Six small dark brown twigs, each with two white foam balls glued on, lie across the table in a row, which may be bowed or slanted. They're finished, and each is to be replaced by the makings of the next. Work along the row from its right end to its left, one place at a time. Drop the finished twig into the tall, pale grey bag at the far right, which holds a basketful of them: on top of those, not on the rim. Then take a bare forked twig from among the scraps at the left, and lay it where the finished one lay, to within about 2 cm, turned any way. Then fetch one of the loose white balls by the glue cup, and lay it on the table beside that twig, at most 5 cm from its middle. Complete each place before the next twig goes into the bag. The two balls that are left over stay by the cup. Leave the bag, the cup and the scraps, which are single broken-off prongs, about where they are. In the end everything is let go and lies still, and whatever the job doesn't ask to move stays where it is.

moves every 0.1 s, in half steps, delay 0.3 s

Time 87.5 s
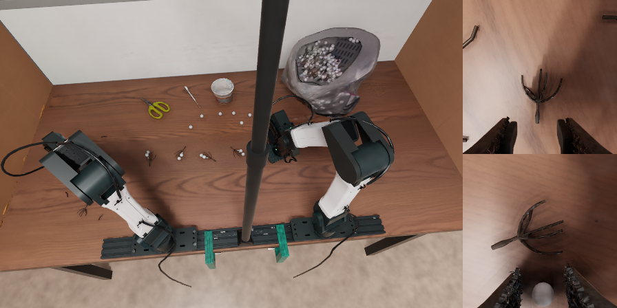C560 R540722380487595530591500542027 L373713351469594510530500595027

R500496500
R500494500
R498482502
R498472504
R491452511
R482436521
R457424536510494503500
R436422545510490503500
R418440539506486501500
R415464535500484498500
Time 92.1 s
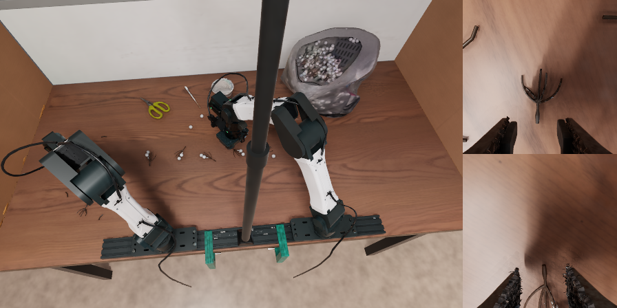C560 R500719390492599509573500568027 L373713351469594510530500595027

R511530489496504496500
R511526489496504496500
R511520489
R511518489
R511516489
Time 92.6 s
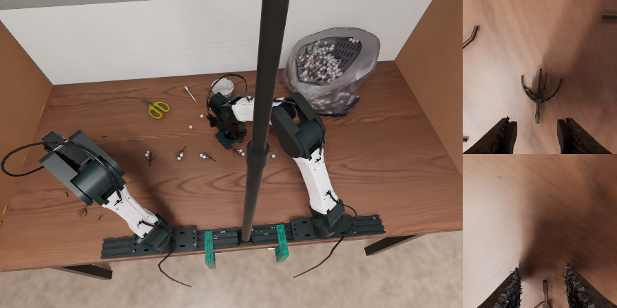C560 R499721391490599511574500568027 L373713351469594510530500595027

R511516489
R509512491
R504506496
R504506496
R504506496
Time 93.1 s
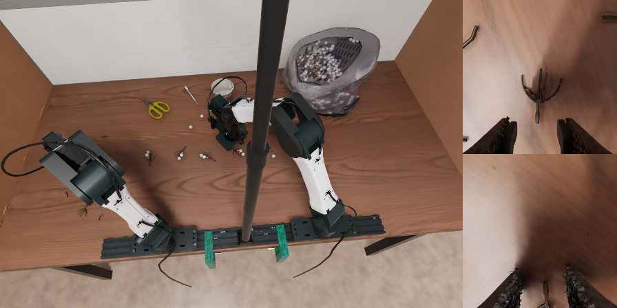C560 R500722390491599510574500567027 L373713351469594510530500595027

R504506496
R504506496
R504506496
R504506496
R504504496
R504506496
R504506496
R504506496500500500495
R504506496500500500495
R506506497498500498490
R508506499498502498490
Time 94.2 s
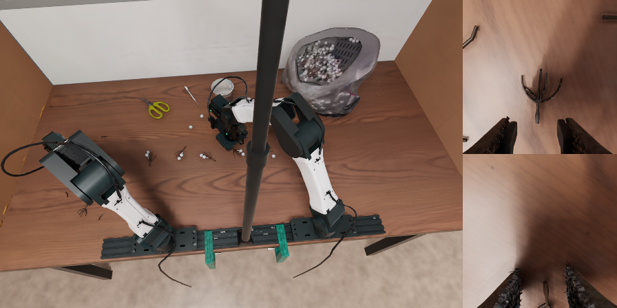C560 R500722390491599510575500567026 L373713351469594510530500595027

R508504499498502498491
R508504499498500498493
R508504499498500498494
R508506499498500498495
R508504501
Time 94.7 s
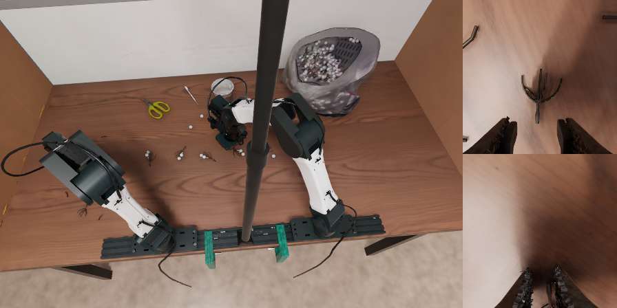C560 R499722390491599510575500567010 L373713351469594510530500595027

R508506501
R508504501
R508504501
R506500501
R504496498
R502484502
R499472506
R507452511
R506432521506500505500
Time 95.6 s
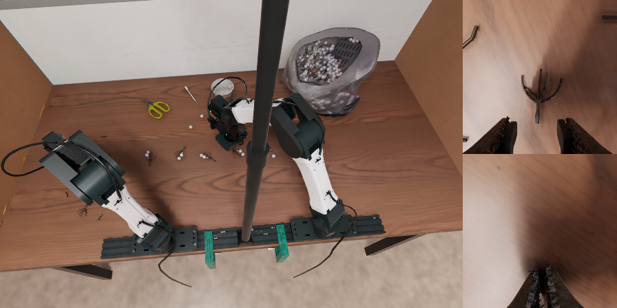C560 R499722389491599510575500567002 L373713351469594510530500595028

R497434530509500509500
R485434537513500513500
R477434534515498515500
R475438530515498515500
R475438530515498515500
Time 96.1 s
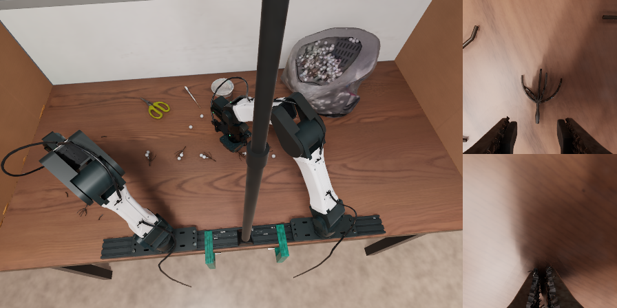C560 R505722386499600503575499566002 L373713351469594510530500595028

R475438530513498515500
R478446526513500513500
R487466515507500509500
R496490504
hold
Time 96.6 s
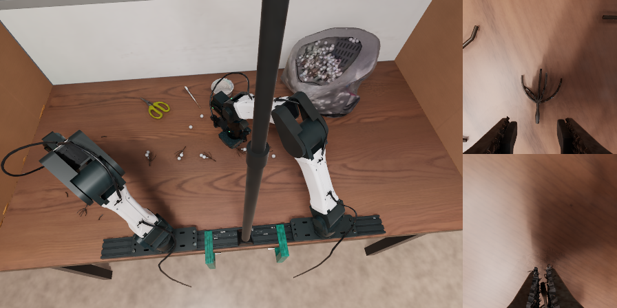C560 R503717389495600508575499567002 L373713351469594510530500595028

hold
R500504500
R500504500
R500504500
R500504498
R500506498
R500506498
R500506498
R500504498
R508496503500502502500
R513486507502504502500
R525472516504508504500
R532456521507510507500
R540436526509514509500
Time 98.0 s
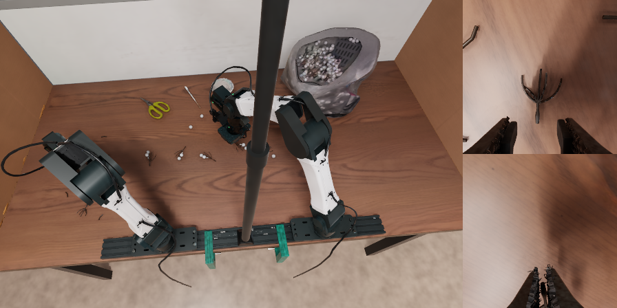C560 R502713391492599511575499566002 L373713351469594510530500595028

R548426526511514509500
R539444515507512507500
R539448515508512505500
R543446516508512505500
R548434524511514507500
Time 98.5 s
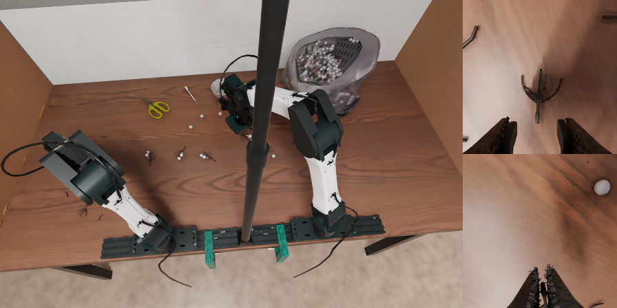C560 R509705398489598517581499559002 L373713351469594510530500595028

R552422531513516509500
R549420532515516509500
R545418534515516509500
R532434525513512507500
R532434525513512507500
